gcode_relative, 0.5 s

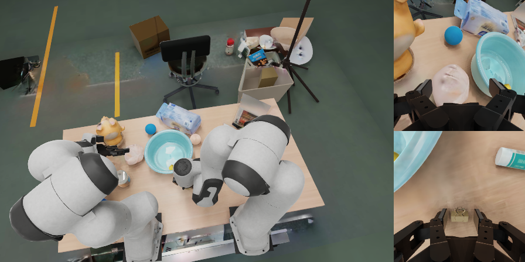R 178 30 23, 4 -1 -100, -24 -97 0, 42. L 352 337 146, 40 -57 -72, -41 -81 42, 85. Camera -123 -5 1179, 46 -3 -89, -7 -100 -1

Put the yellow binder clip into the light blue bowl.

T1 G91 G1 X0.2 Y0.2 Z2.2 A0.1 B-0.2 C0.0 S0.0
